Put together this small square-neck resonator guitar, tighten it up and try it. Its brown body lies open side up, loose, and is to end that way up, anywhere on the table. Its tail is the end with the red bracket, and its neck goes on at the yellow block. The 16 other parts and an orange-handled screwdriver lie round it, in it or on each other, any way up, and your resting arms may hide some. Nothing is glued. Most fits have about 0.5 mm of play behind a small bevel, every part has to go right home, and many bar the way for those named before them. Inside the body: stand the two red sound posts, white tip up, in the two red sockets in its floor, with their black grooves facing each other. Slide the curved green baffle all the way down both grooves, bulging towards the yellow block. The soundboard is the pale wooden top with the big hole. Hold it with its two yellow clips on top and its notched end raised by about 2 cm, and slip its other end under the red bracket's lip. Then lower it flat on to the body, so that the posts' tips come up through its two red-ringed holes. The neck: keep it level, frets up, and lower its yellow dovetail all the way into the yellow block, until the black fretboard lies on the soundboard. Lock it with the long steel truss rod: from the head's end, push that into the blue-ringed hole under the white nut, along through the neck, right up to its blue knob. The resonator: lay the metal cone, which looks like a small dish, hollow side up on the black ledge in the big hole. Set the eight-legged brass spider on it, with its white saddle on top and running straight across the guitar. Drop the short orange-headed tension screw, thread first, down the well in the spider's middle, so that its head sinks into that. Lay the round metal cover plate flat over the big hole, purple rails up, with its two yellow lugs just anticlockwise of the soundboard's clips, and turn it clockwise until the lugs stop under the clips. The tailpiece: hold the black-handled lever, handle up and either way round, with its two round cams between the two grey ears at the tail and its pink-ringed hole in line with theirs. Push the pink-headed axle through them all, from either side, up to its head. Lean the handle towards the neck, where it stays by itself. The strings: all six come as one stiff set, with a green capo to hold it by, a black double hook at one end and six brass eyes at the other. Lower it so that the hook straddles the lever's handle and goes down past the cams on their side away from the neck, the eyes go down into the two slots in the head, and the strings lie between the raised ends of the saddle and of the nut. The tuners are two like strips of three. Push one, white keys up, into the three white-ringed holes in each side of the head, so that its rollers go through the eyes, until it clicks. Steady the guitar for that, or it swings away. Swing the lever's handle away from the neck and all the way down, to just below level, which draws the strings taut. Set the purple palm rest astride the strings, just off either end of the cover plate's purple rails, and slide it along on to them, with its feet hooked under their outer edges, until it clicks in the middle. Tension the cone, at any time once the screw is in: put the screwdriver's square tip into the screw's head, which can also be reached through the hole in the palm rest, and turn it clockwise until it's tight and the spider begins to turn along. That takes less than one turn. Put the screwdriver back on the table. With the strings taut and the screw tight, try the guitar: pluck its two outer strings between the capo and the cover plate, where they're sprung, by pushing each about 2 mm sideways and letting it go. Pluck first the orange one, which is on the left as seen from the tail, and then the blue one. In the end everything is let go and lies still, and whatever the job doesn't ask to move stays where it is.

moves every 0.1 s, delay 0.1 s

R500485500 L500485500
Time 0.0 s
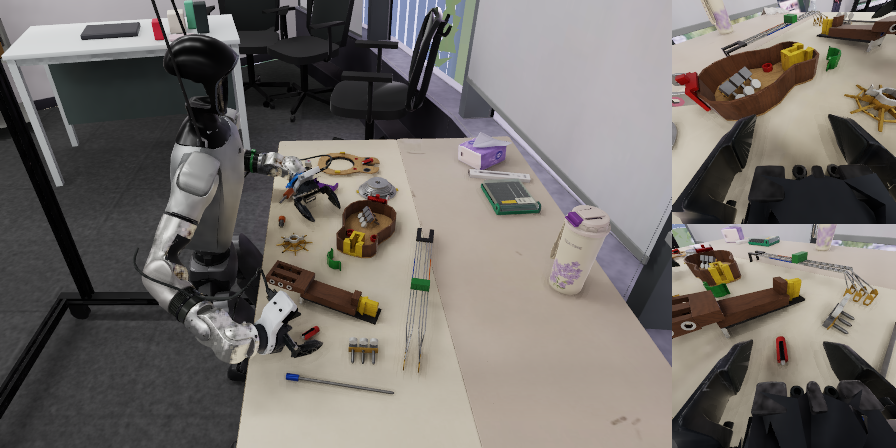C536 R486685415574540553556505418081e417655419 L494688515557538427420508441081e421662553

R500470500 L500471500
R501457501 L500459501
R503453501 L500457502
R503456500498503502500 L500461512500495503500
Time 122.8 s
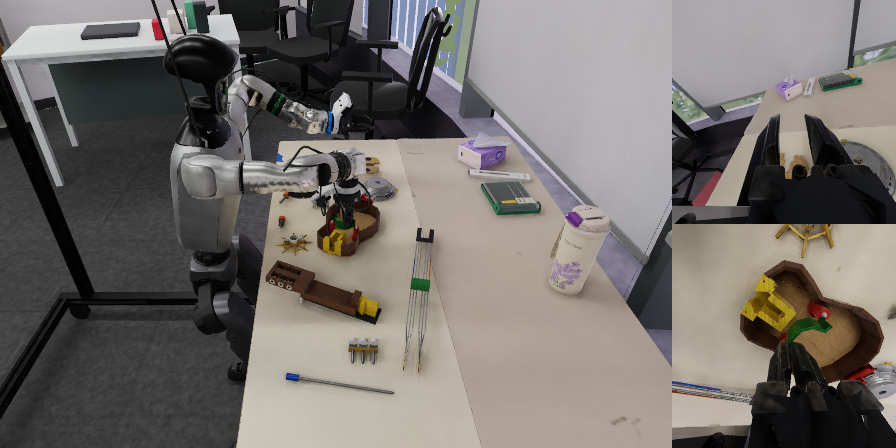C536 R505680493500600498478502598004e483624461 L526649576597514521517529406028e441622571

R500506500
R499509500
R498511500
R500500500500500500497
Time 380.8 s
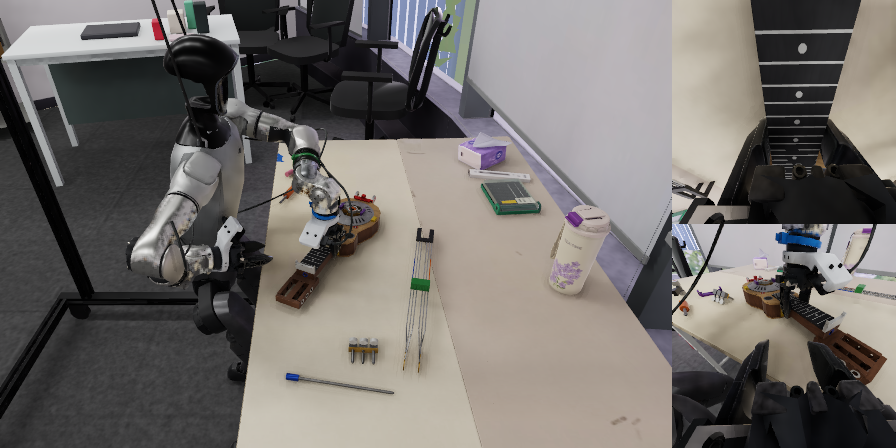C536 R460676464583528548550501413028e423634409 L493690476499600500411499545044e480633515

R499514480506508515500
R501522470506511514500
R502522463504512512500
R503517466502510508500
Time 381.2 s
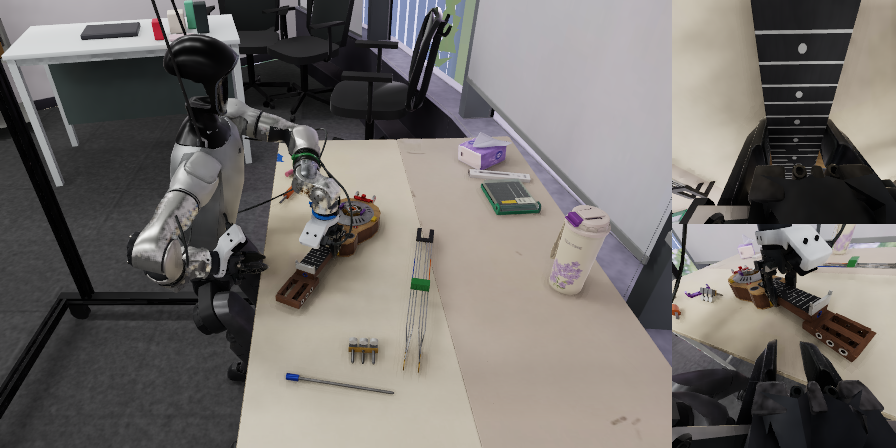C536 R460681455583538541538514409025e424632409 L493690476499600500411499545044e480633515

R505512464500509504500
R507509461499509502500
R508508457497509501500
R510505456496509499500
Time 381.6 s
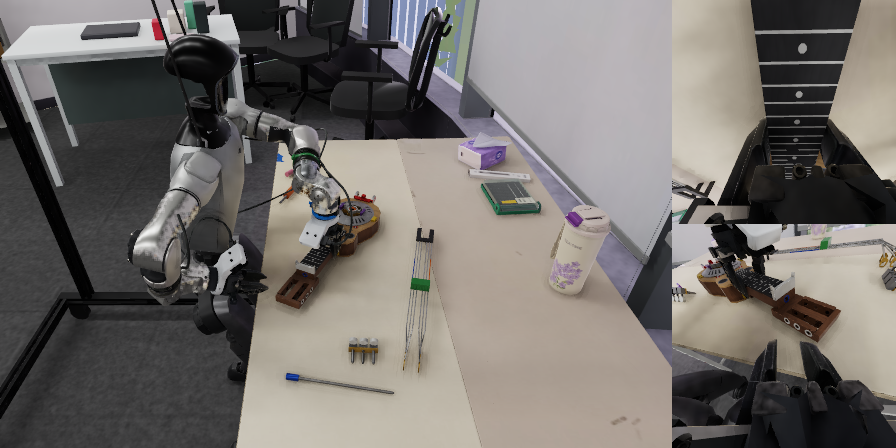C536 R462684443585542532528516405025e425631408 L493690476499600500411499545044e480633515

R510502455494508498500
R511499454493507497500
R512497454492505497500
R514495454491505496500
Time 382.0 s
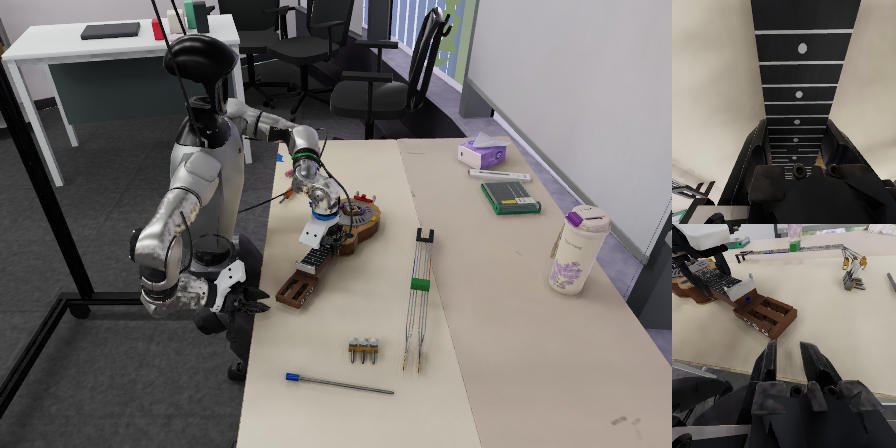C536 R465685429588541523520510403025e426629408 L493690476499600500411499545044e480633515

R514494454490505496500
R514495458491505497500e500493500
R515495461492504498500e500493500
R518494463493504498500
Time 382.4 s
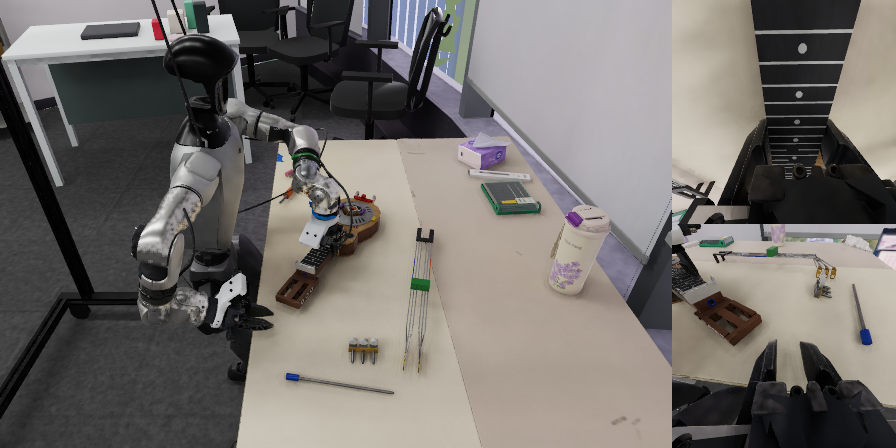C536 R468684417590541515516503401025e427627408 L493690476499600500411499545044e480633515

R522492464493504497500
R523495462494506499500
R526498460494509501500
R527499459495510502500
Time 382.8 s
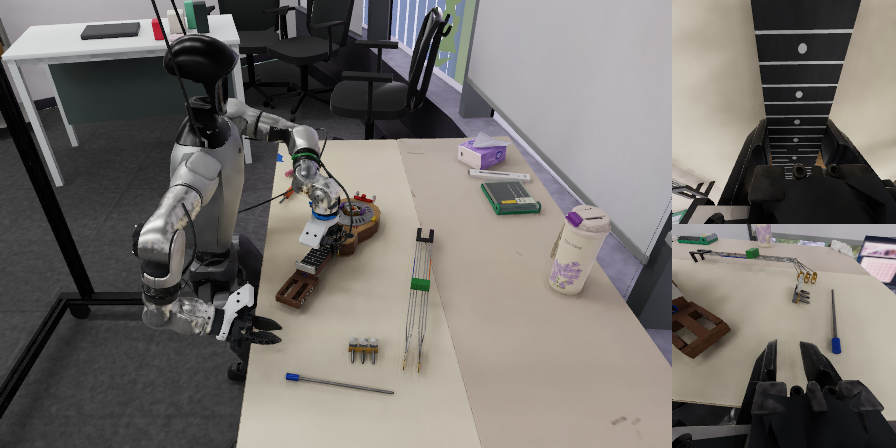C536 R475683406591541508510498401025e428626408 L493690476499600500411499545044e480633515

R526501463497511504500
R523502467498511504500
R520501473499511504500
R517500477499509503500
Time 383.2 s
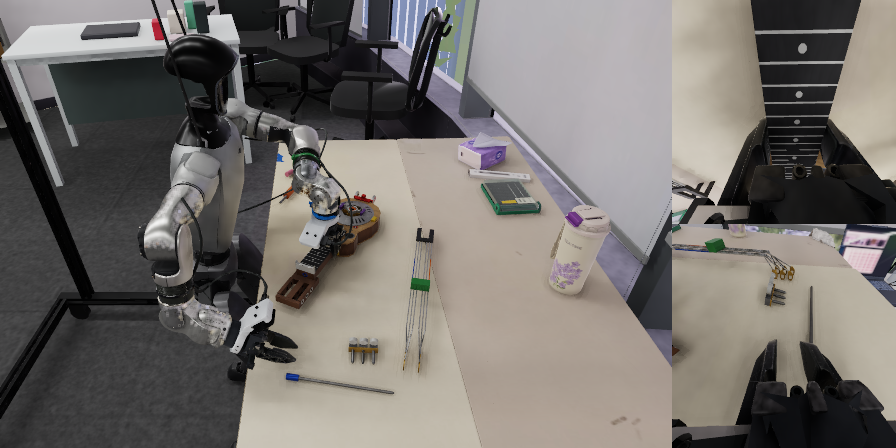C536 R481685397588547498499498400025e431625408 L493690476499600500411499545044e480633515

R513498483498506501500
R512498485499506501500
R512497486499506501500
R512497486500507501500
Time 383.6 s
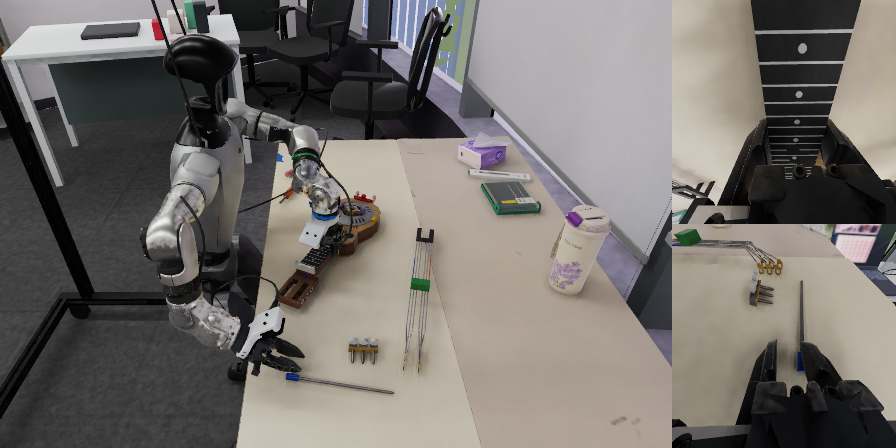C536 R484687394586551493492499400025e432625408 L493690476499600500411499545044e480633515

R512496487499506500500
R512495487499506500500e497499500
R512495487499506500500e497500500
R515493488499505498500
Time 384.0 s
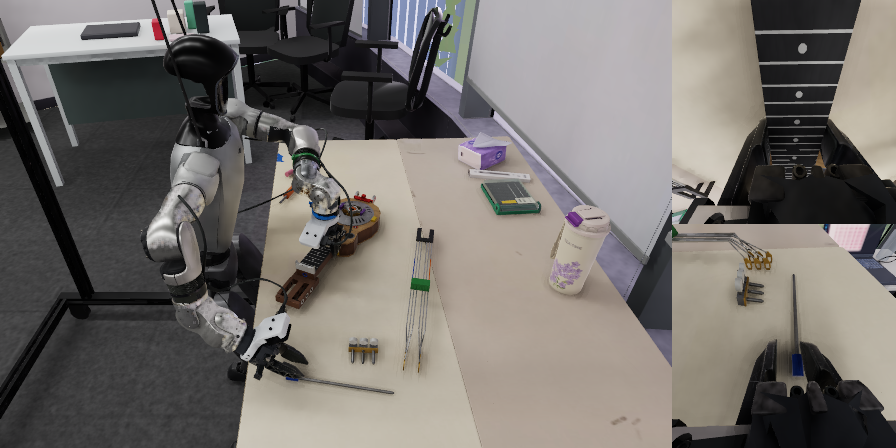C536 R484689391582555487485500401025e432625408 L493690476499600500411499545044e480633515

R517490492499503496500
R511492493499502497500
R508492494498501498500
R508492494498501498500
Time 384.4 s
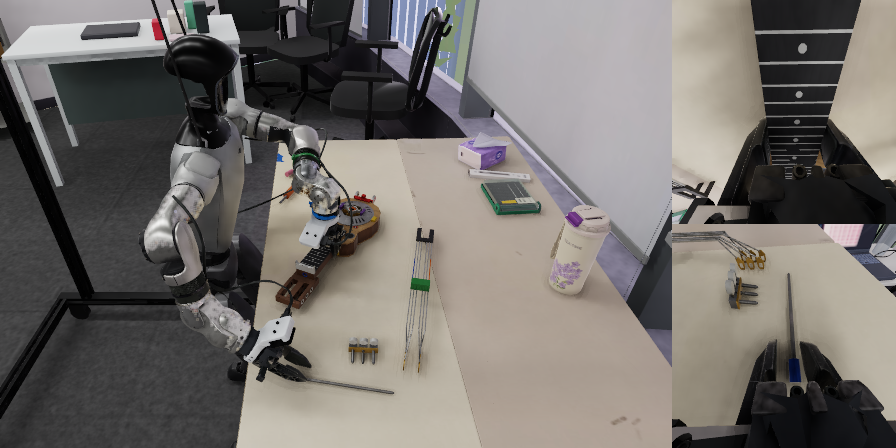C536 R486689391583555486483501401025e431625408 L493690476499600500411499545044e480633515

R508491494498501497500
R508491494498501497500
R506493494498501497500
R504495496
